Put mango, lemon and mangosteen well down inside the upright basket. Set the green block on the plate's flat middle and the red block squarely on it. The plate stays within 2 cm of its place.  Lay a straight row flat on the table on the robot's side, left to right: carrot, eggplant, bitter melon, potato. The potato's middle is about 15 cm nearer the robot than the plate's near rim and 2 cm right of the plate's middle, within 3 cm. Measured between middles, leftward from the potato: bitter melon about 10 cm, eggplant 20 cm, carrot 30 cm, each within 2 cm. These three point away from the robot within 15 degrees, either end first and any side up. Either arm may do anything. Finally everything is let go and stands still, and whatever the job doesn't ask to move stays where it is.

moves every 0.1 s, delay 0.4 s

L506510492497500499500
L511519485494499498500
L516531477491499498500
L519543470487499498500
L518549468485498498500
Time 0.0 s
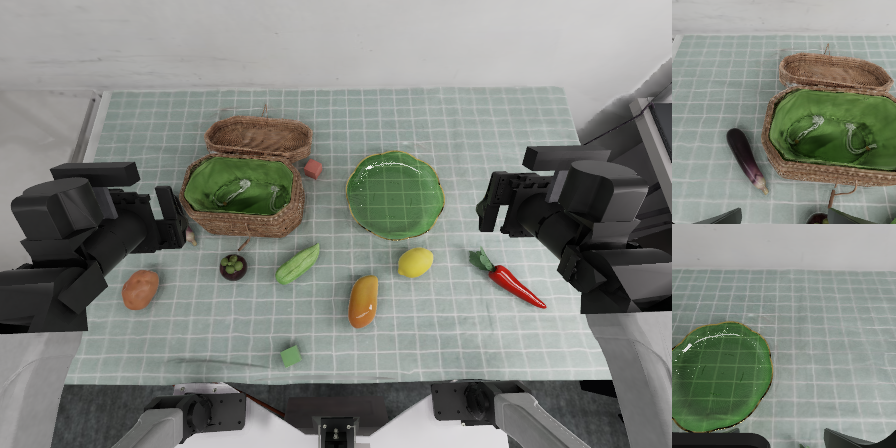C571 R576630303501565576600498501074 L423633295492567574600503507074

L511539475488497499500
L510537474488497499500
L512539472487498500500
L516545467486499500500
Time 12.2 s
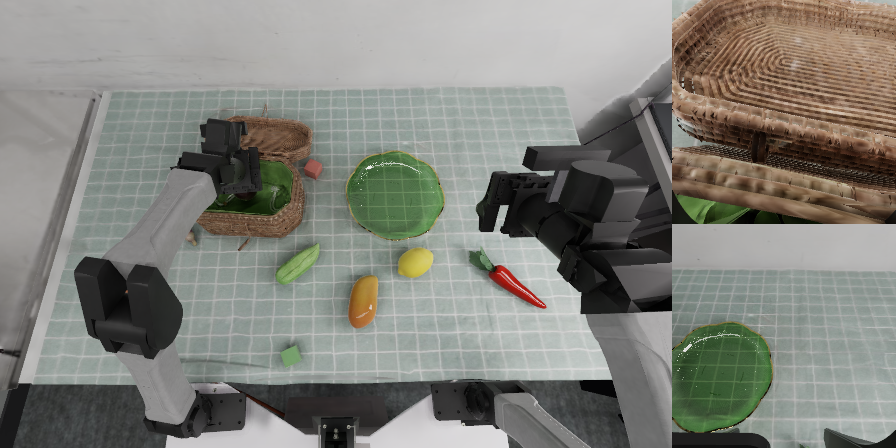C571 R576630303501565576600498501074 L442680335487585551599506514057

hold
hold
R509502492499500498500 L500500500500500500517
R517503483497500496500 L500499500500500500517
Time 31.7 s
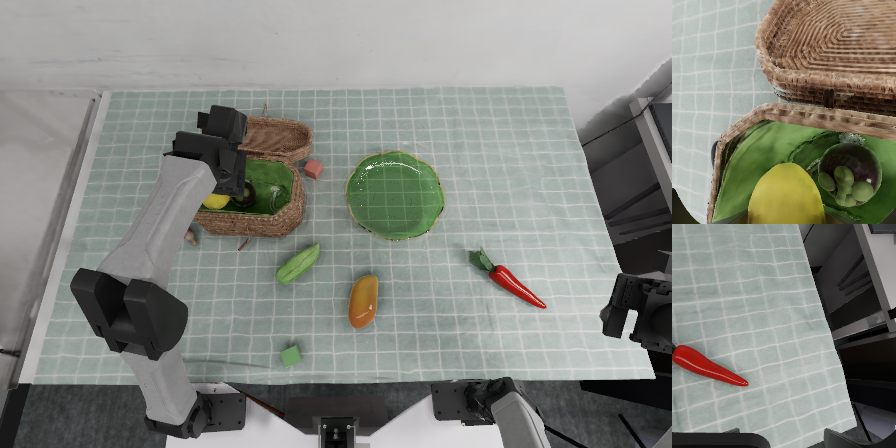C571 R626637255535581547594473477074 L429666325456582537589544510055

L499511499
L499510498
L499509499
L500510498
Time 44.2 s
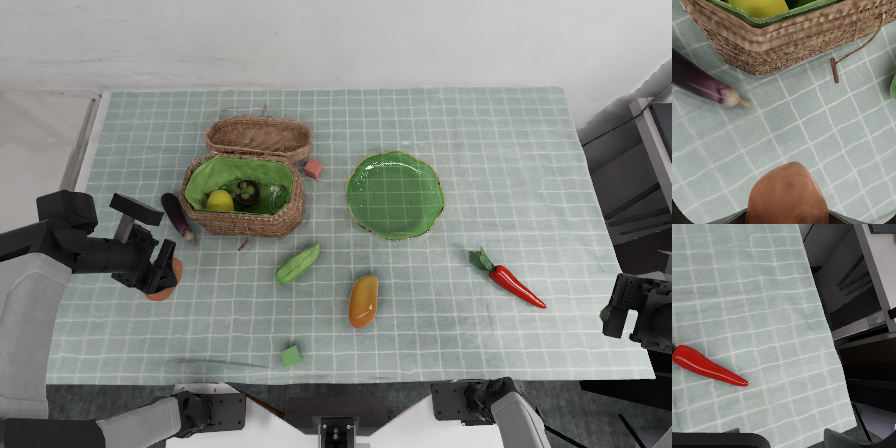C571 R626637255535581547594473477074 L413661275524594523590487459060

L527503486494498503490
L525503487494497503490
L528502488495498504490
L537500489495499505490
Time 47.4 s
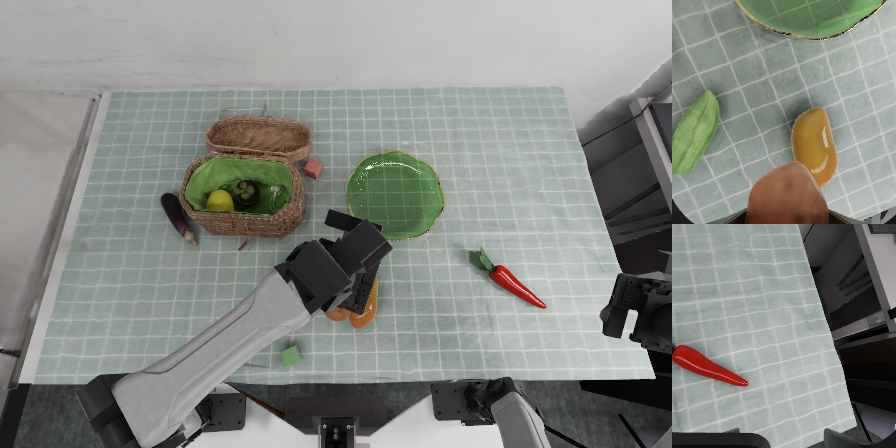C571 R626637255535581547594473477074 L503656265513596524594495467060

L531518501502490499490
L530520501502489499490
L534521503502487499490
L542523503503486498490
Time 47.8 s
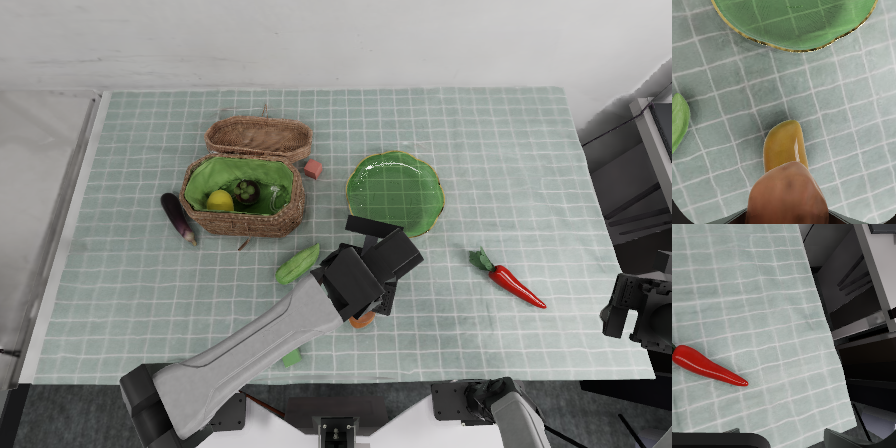C571 R626637255535581547594473477074 L514658265513595527597493475060

L531523501502489499490
L528528501501489499490
L529530503502489498490
L533534504502488498490
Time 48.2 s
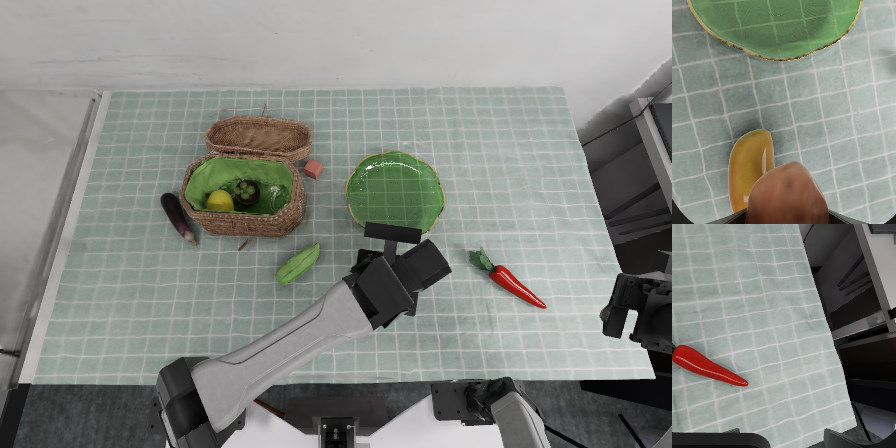C571 R626637255535581547594473477074 L526660264514594531598490484060

L524532500501491500490
L517533501501493500490
L511531504501494500490
L506533504501495502490
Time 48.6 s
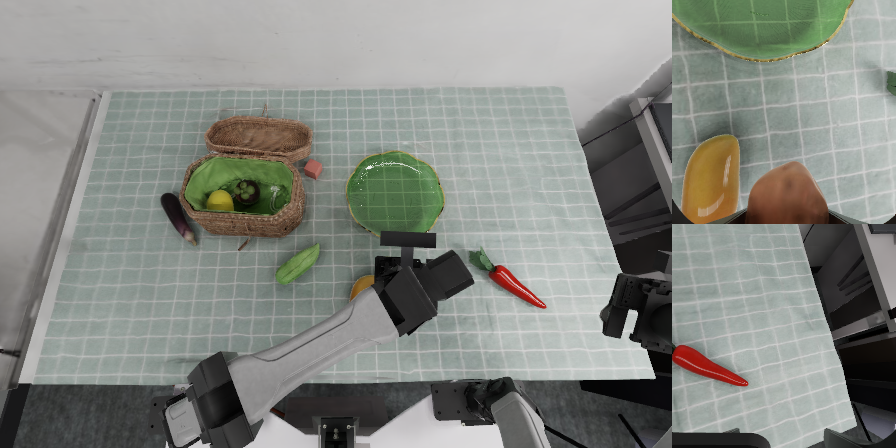C571 R626637255535581547594473477074 L536665264515593534599487494060

L500539500499496505490
L497542498499497506490
L496541497499498506490
L495538498499498506490
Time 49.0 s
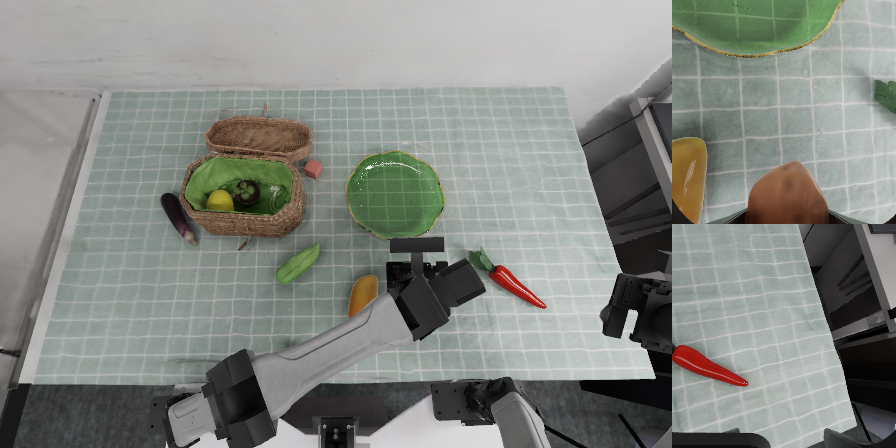C571 R626637255535581547594473477074 L543669264518591537598481499060

L495537498499498506490
L495537498498498507490
L495537498498499507490
L495534498499499506490
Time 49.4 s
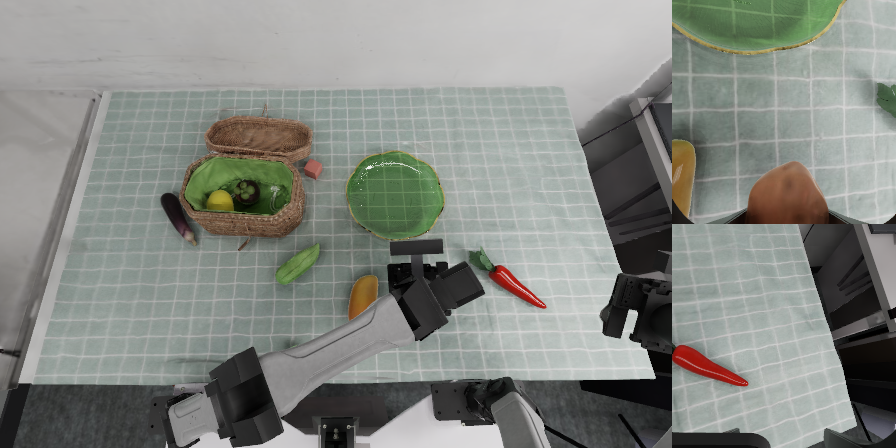C571 R626637255535581547594473477074 L545673265518591538598480501060

L495529498499499505490
L494526497499499505490
L493526497499499506490
L493525498499499506490
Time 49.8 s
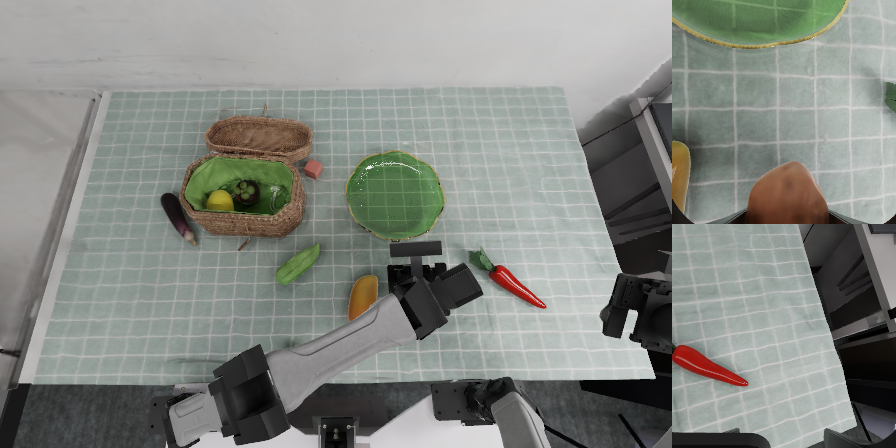C571 R626637255535581547594473477074 L545676265517591537598481502060

L493525498499499506490
L493523498499500505490
L495517499499500504490
L498507500
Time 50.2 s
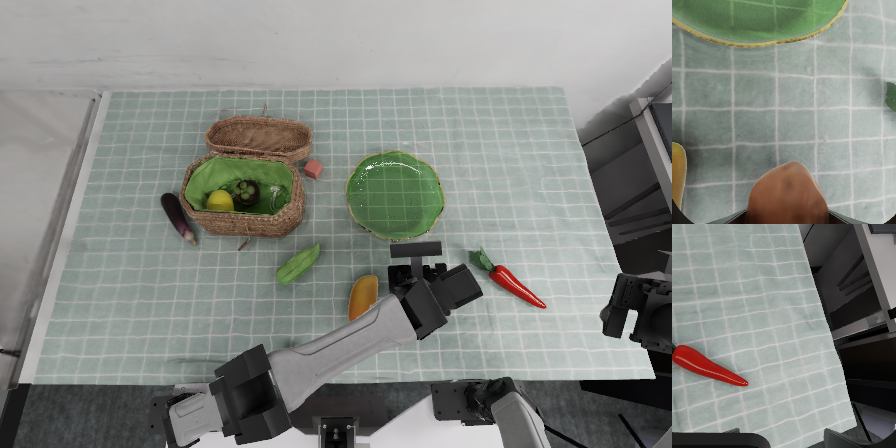C571 R626637255535581547594473477074 L546677265517591538598481502060

hold
hold
L500500500500500500515
L500500500500500500515
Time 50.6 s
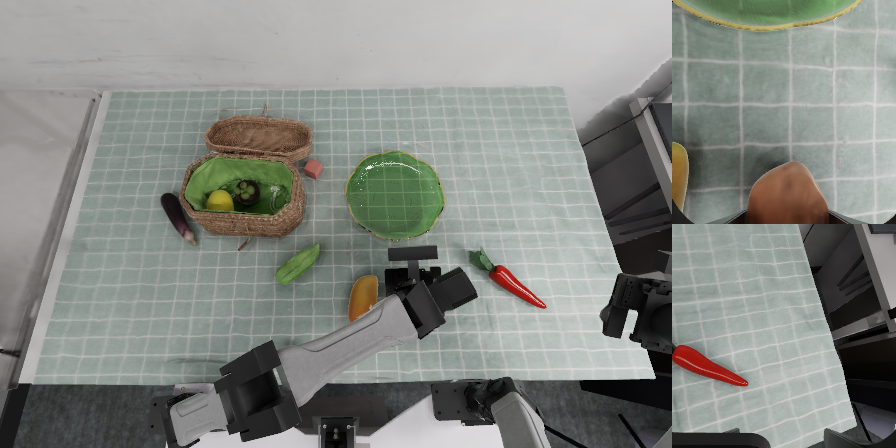C571 R626637255535581547594473477074 L544683264512592536599485503060

L503488503501500498515
L507476505502500495500
L503457509503499493500
L499440513503498493500
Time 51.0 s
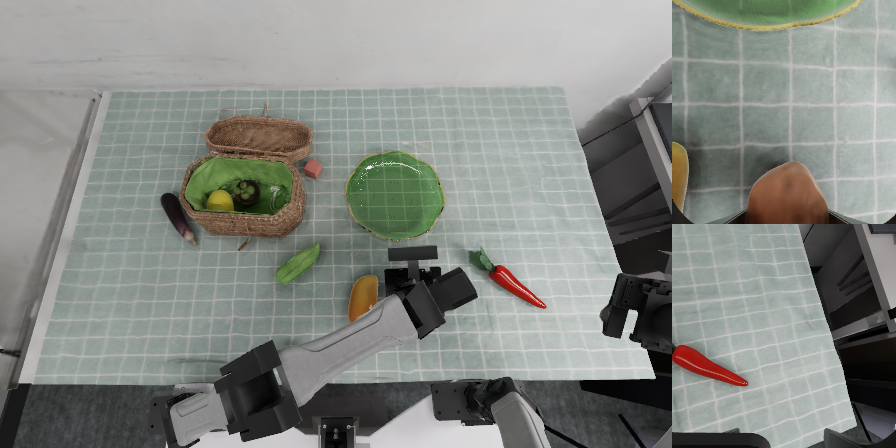C571 R626637255535581547594473477074 L544683264512592537599486503068

L485439510503500496500
L477440508503501497500
L478450508503502498500
L472459506503505501500
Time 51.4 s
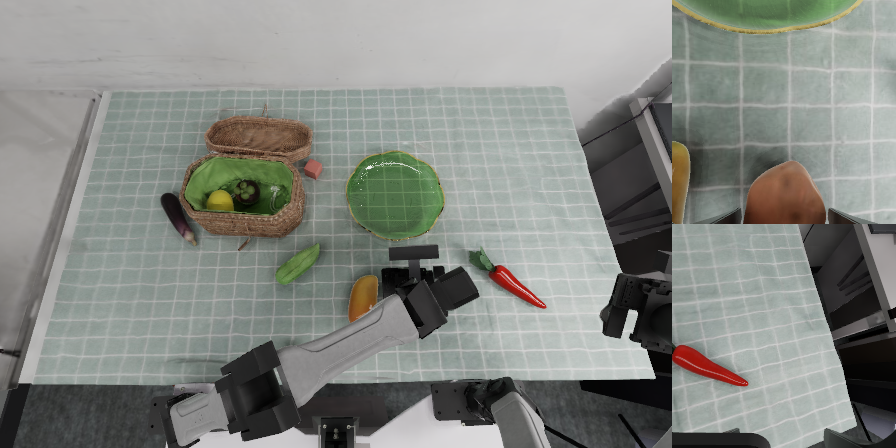C571 R626637255535581547594473477074 L543681264511593536599487503075

L465467502503507505500
L460471500503509507500
L458471503503508506500
L460472505503508504500
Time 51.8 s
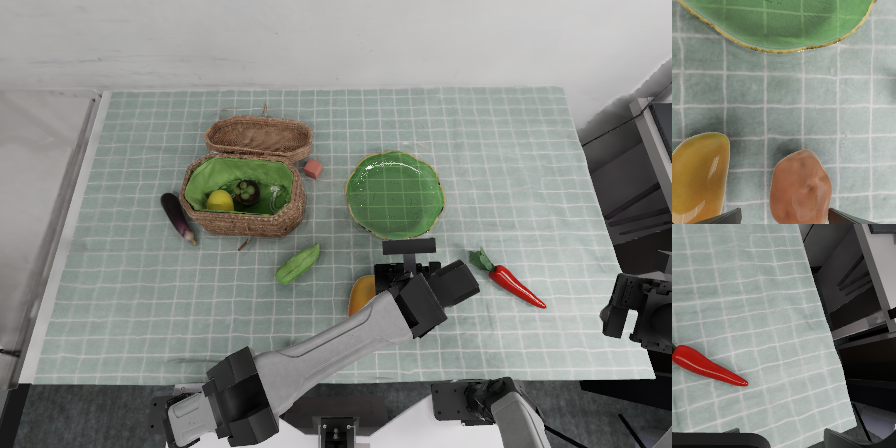C571 R626637255535581547594473477074 L537671264508593536599490503075

L462473506503506504500
L466475506503506503500
L475478504503505501500
L483485503502504500500
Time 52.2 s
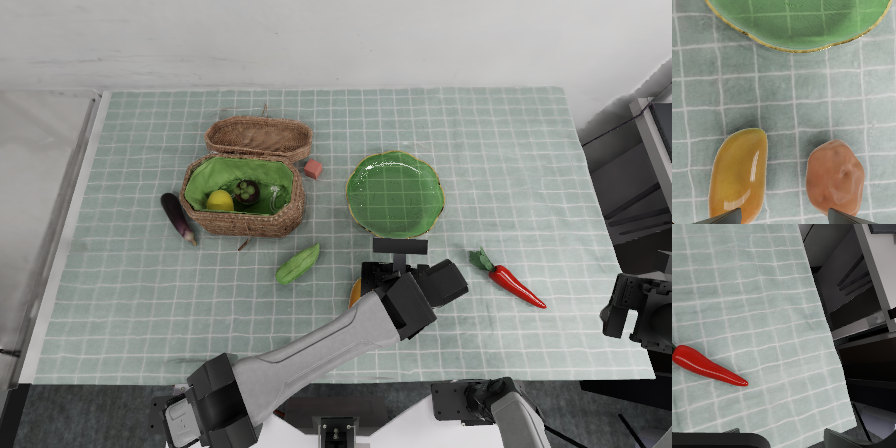C571 R626637255535581547594473477074 L527668263502594535600499496075

L489490502502502498500
L492493502502501498500
L494492503502501497500
L496490504502501496500
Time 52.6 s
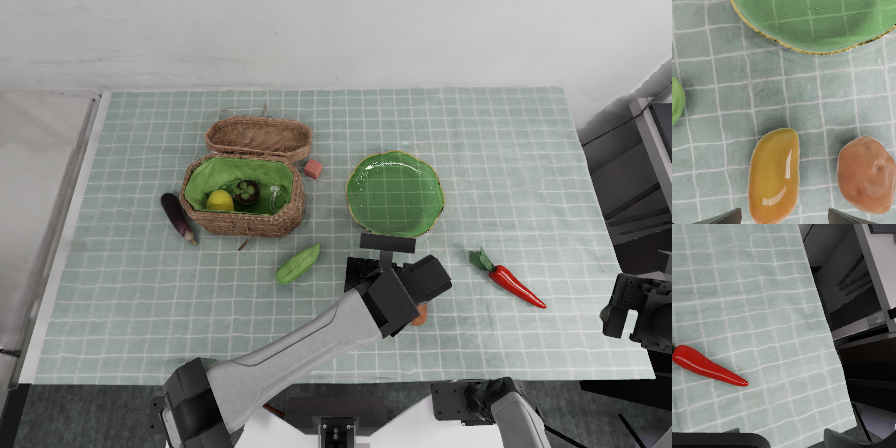C571 R626637255535581547594473477074 L519666264498593536599505491075

L496491504502501496500
L495492503502501496500
L495489503502500496500
L495485503502500496500
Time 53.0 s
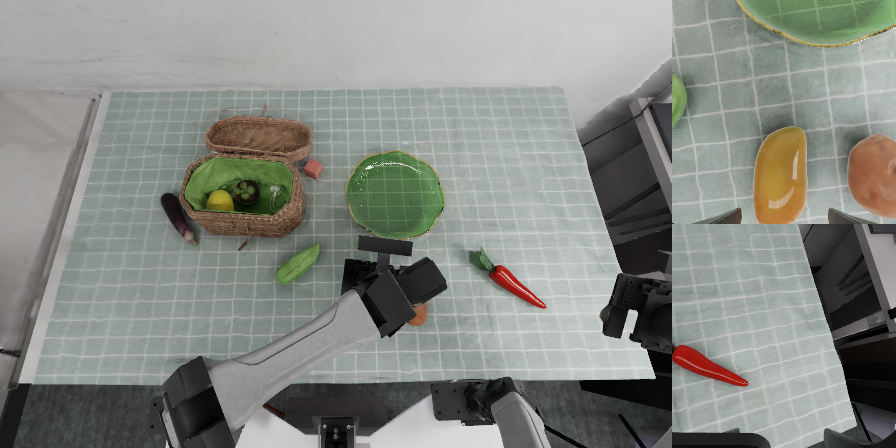C571 R626637255535581547594473477074 L517669263497593536599507490075

L497482504502500495500
L497481504502500495500
L497482504502500495500
L498483503502501496500
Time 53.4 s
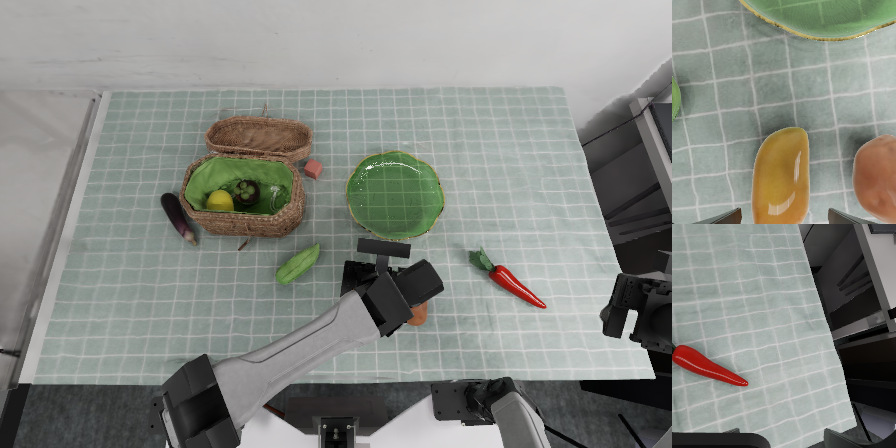C571 R626637255535581547594473477074 L517672263496593535599508490075

L499489502501501497500
L499497500
L499502499
L499503499
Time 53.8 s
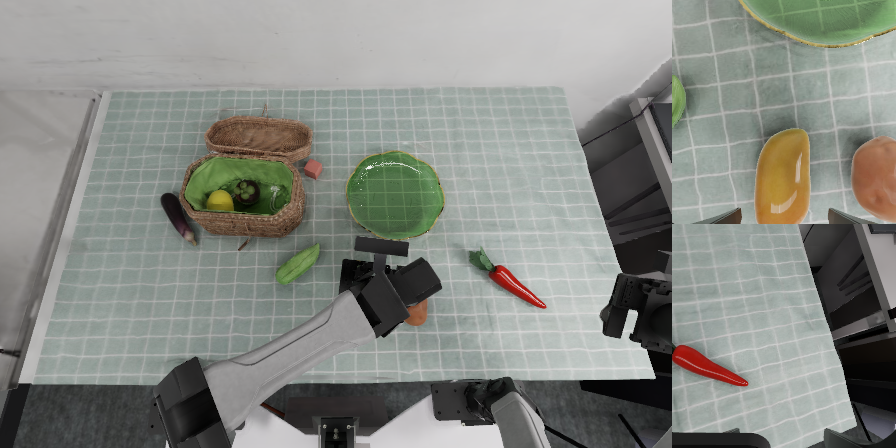C571 R626637255535581547594473477074 L516669264499593537599505491075

hold
hold
hold
L500514500
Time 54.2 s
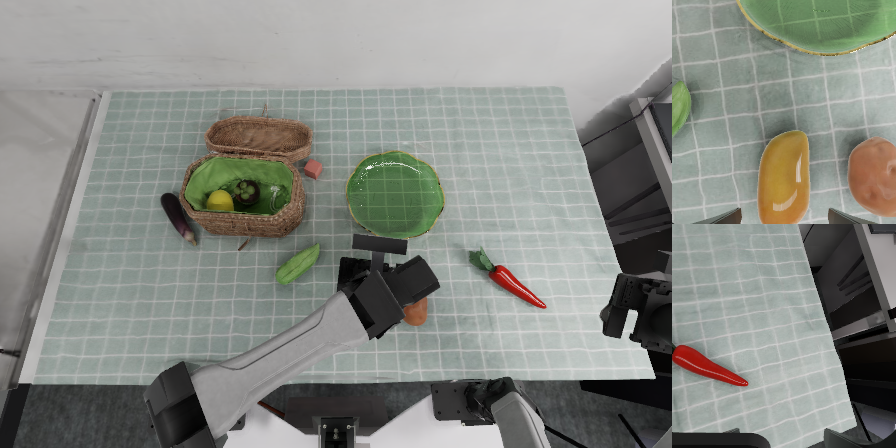C571 R626637255535581547594473477074 L516667264500593538599504490075

L498527501
L495536500499499501500
L495537499
L497530499
L498526499
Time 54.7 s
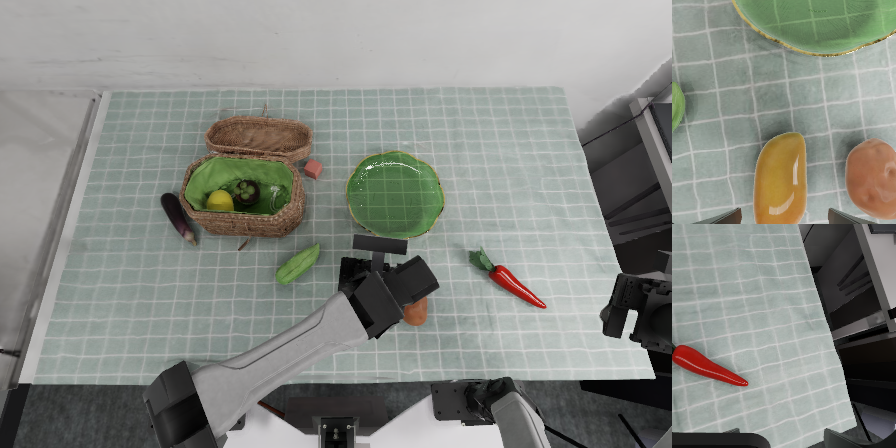C571 R626637255535581547594473477074 L517669265502592538599502490075

L498519499
L498514499
L498512499499499503500
L498511499
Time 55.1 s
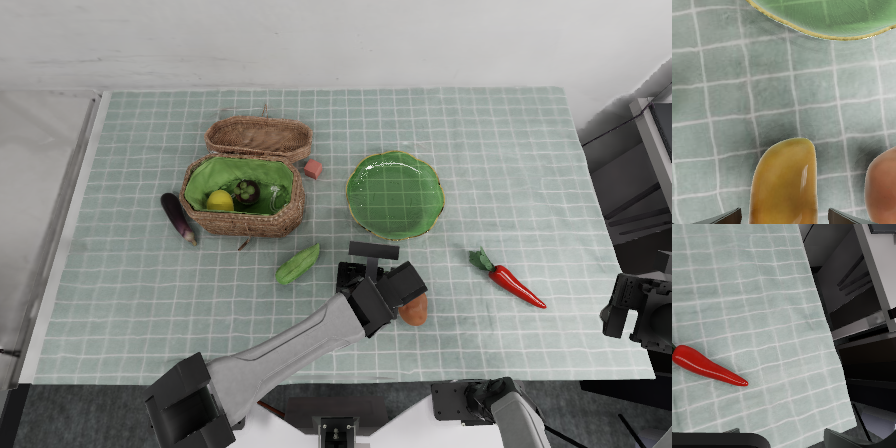C571 R626637255535581547594473477074 L516679265503592538600501490075

L498511499
L498511499
L498509499
L499506500
L500502500500499500460
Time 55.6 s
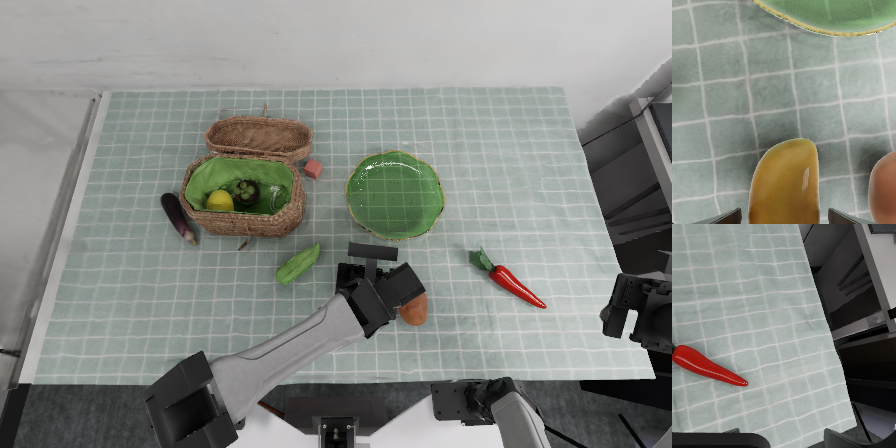C571 R626637255535581547594473477074 L516681265503592539600501490075

L500500500500499500460
L500500500500499500460
L500500500500500500460
L500500501500500500460
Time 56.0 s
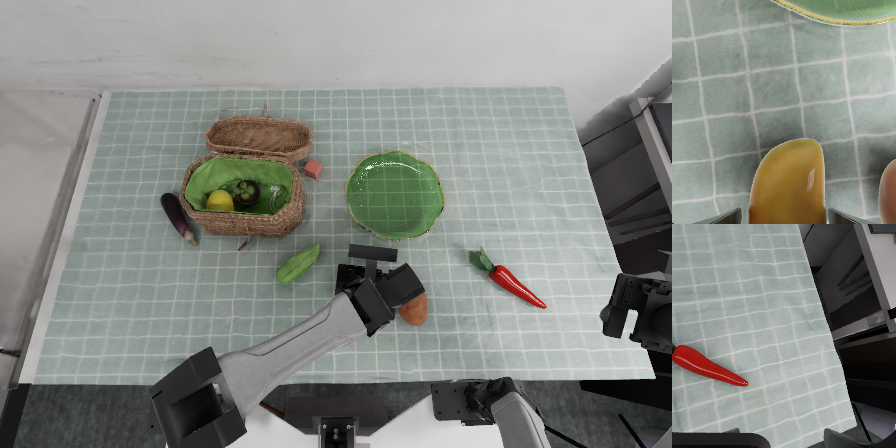C571 R626637255535581547594473477074 L515683265501593537599503490067

L500500500500500500460
L506486504502500497490
L511473507503500494490
L502457510502500497490
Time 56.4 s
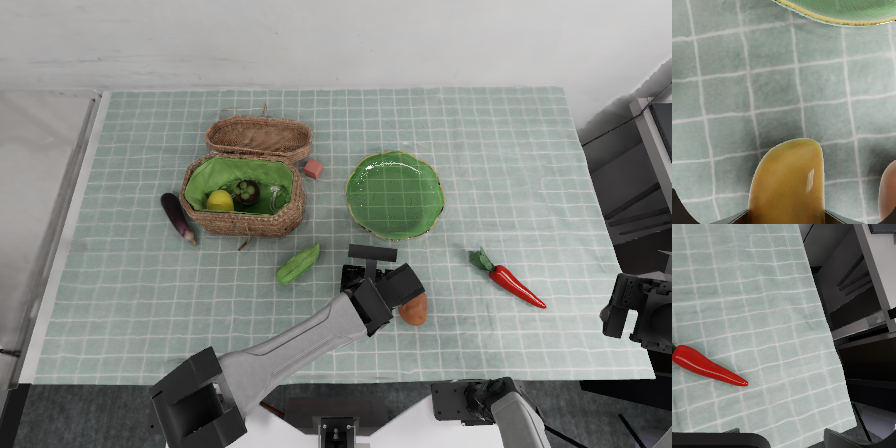C571 R626637255535581547594473477074 L515683265501593537600503491055

L493441513500500500490
L496450514
L504464513503501494490
L505477505503503495490
L504479502502503496490
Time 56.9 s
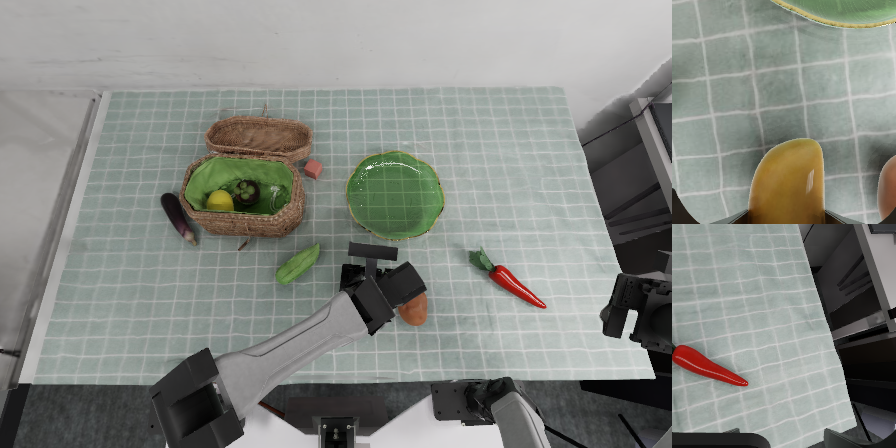C571 R626637255535581547594473477074 L513679264498593535599506491055

L505479502502503496490
L505479502502503496490
L506481502503502495490
L504485501502502496490
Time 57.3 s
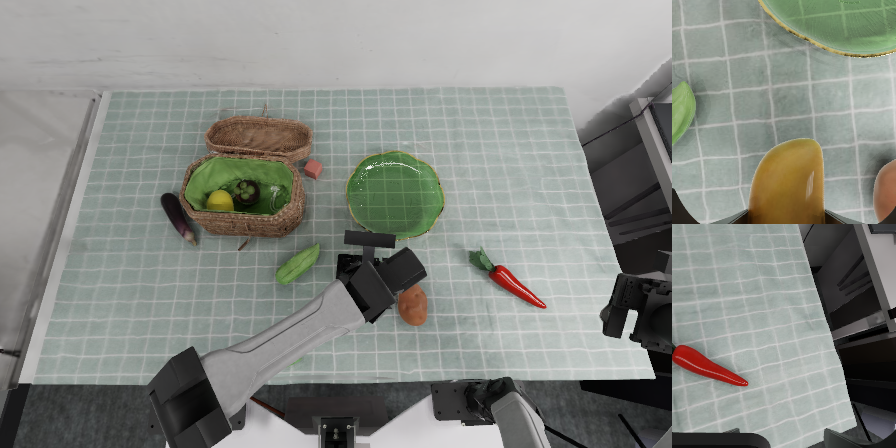C571 R626637255535581547594473477074 L512674268496593535600506494055

L502489500501501497490
L502495500
hold
hold
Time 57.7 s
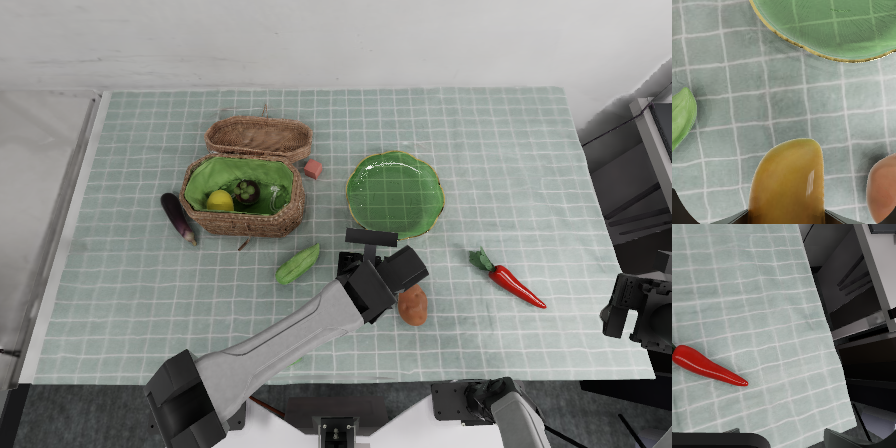C571 R626637255535581547594473477074 L513671268499593537600505492055

hold
L493493508499499499490
L487485516497499497490
L477473528496498494490
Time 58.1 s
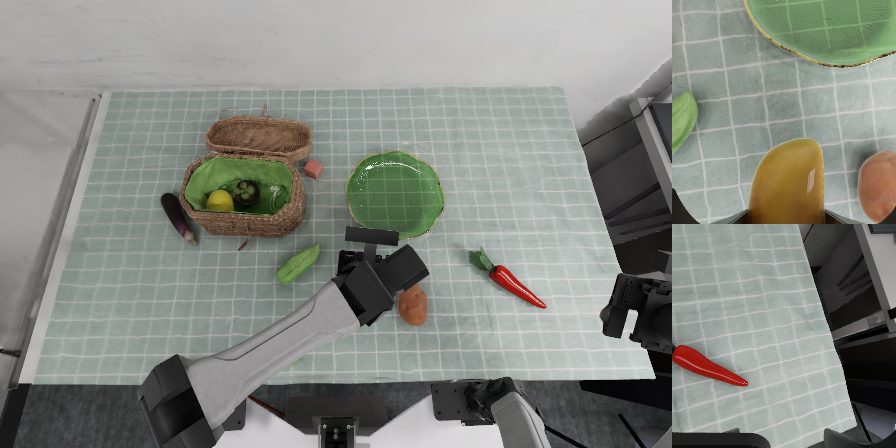C571 R626637255535581547594473477074 L513668268501593538600503491055

L470463537496498491490
L467460541496499489490
L467462541496501489490
L472471534497503490490
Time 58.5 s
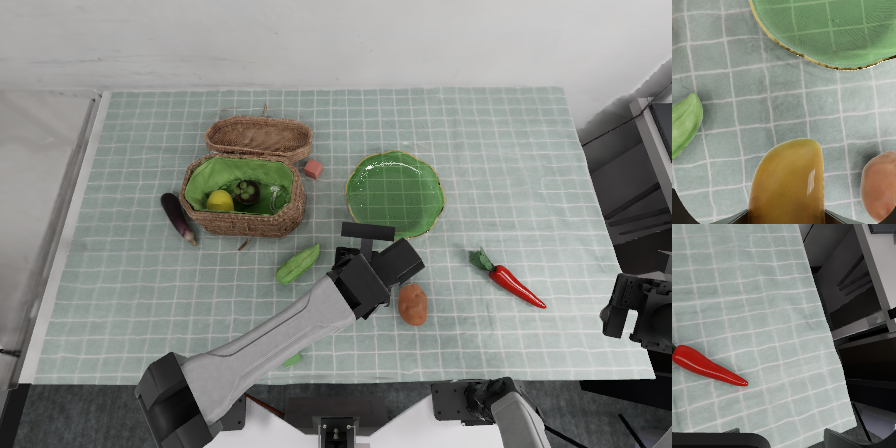C571 R626637255535581547594473477074 L511666271502594535600501492055

L476480529498504490490
L478485525498505491490
L488490513498505494490
L487491517500504494490
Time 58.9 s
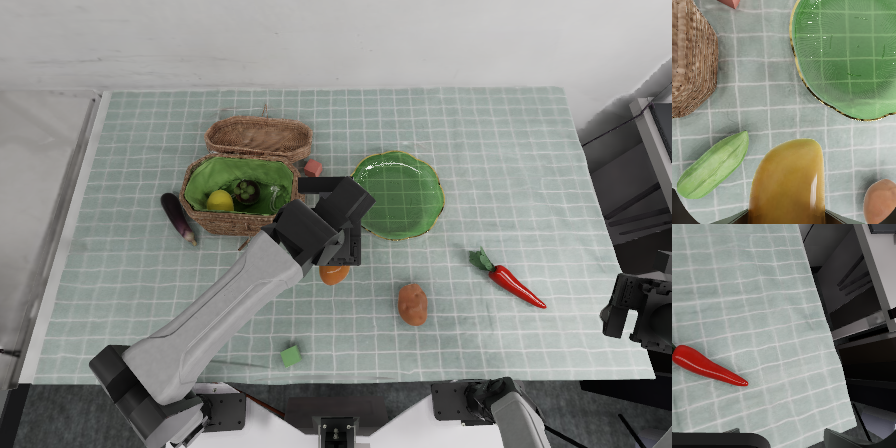C571 R626637255535581547594473477074 L498653286510594533600490499055

L482494522500504493490
L478494527500504492490
L482497522500502494490
L484503523501503495490
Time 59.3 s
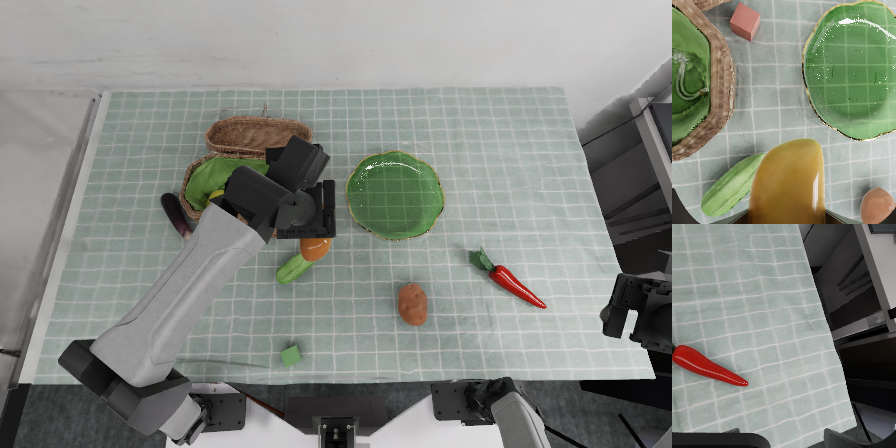C571 R626637255535581547594473477074 L490647295518593533598481498055

L484509525501504494490
L481509532502505492490
L484512525501503495490
L484517526501504496490
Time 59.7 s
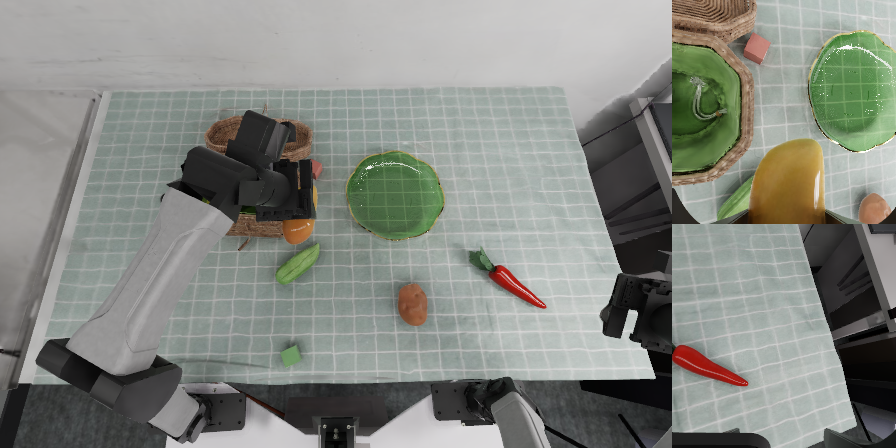C571 R626637255535581547594473477074 L482643302526590535596474497055

L484521528502505495490
L481525532502506494490
L483526523499504496490
L484535520498504497490
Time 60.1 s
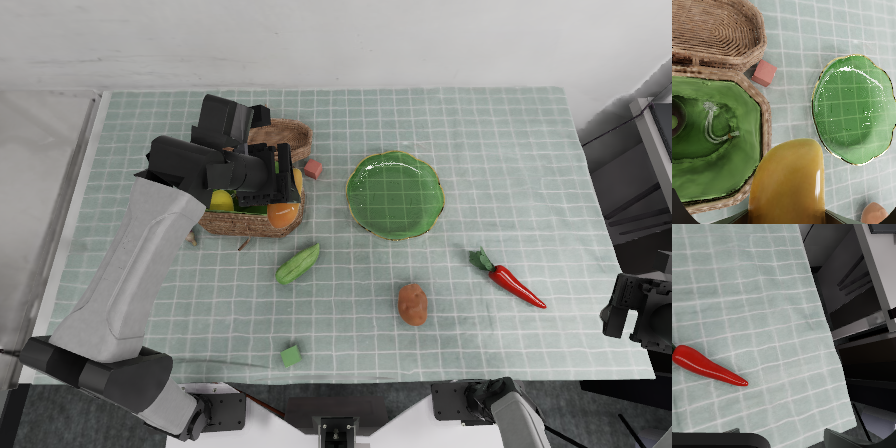C571 R626637255535581547594473477074 L475641310533586540594467494055

L485541522500505497490
L484549521499506496490
L485563513495505498490
L489572507494503499490
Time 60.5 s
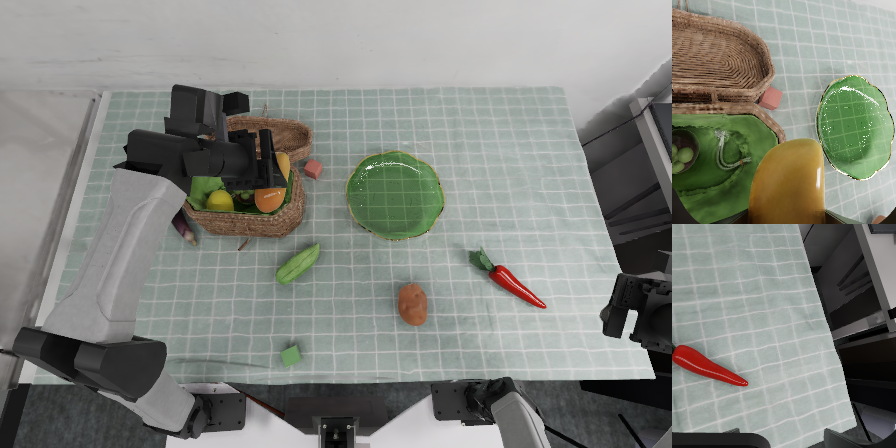C571 R626637255535581547594473477074 L468641319539580546592462488055

L495573500493503500490
L497559495492502500490
L499544494491502501490
L500532495493501501490
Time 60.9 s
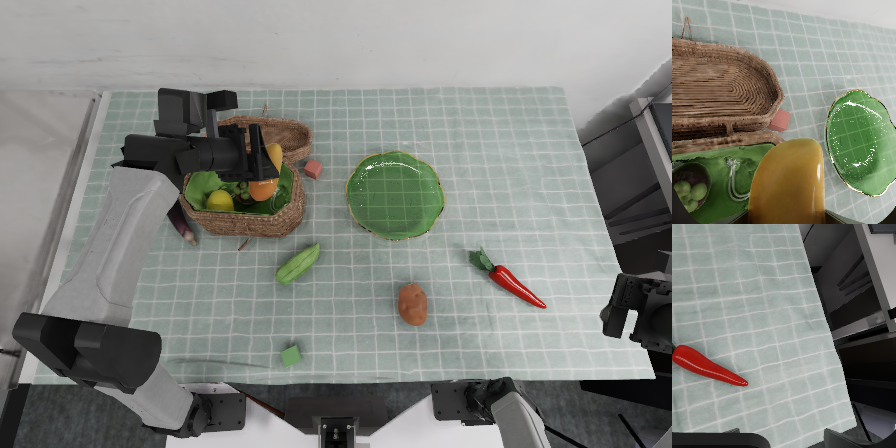C571 R626637255535581547594473477074 L463648327544574551589459481055

L500528496494501501490
L500527496494500501490
L500527496493500501490
L500527496493500500490
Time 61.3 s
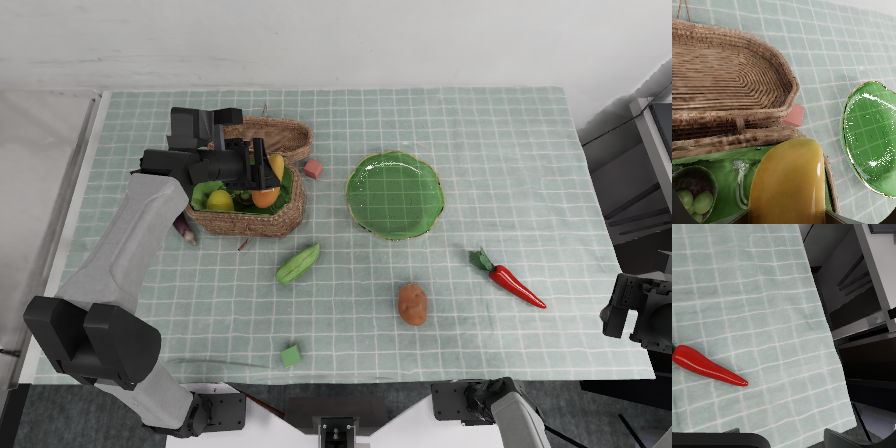C571 R626637255535581547594473477074 L462658327546574549589459480055

L500535496494500500490
L500536496495500500490
L499531496497500500490
L499518498
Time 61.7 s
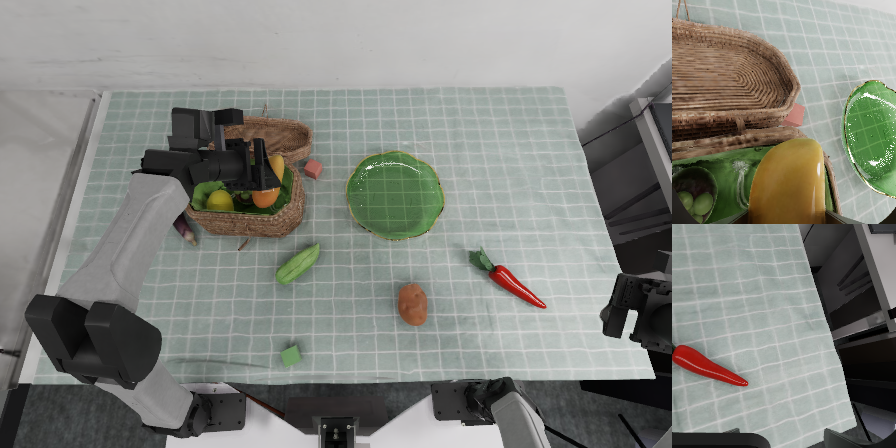C571 R626637255535581547594473477074 L462659327546575548589459480055

L500513499
L499512500
L499514499
L499515498
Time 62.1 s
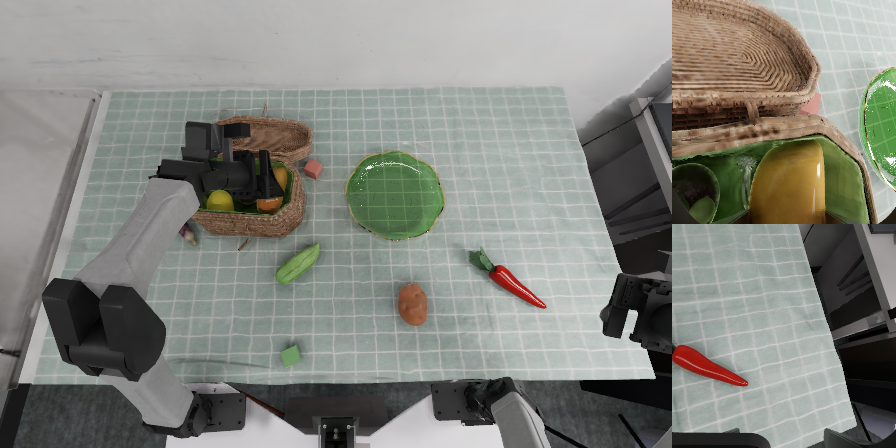C571 R626637255535581547594473477074 L462669326546577545589458481055

L499514498
L499512499
L499512499
L499511499
